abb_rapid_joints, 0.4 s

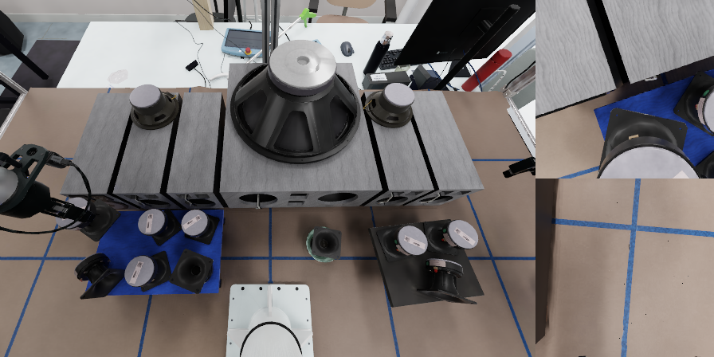R joints 87 -98 99 -86 133 2, 443 -808 186, 0 -3 -100, 7 -100 3, 88. L joints -53 -73 -144 -86 -124 -32, 296 484 281, 0 1 -100, -27 -96 -1, 81. Camera 165 11 811, 39 -1 -92, -1 -100 1
T_ROB_R: MoveAbsJ [86.6,-97.5,98.6,-85.8,132.9,2.2], vmax, fine, tool0;
T_ROB_R: g_MoveTo 87.6;
T_ROB_L: MoveAbsJ [-52.6,-73.0,-143.8,-85.8,-123.8,-32.3], vmax, fine, tool0;
T_ROB_L: g_MoveTo 81.3;

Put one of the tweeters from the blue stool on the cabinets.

T_ROB_L: MoveAbsJ [-59.8,-79.8,-145.8,-73.0,-127.5,-33.9], vmax, fine, tool0;
T_ROB_L: g_MoveTo 41.0;
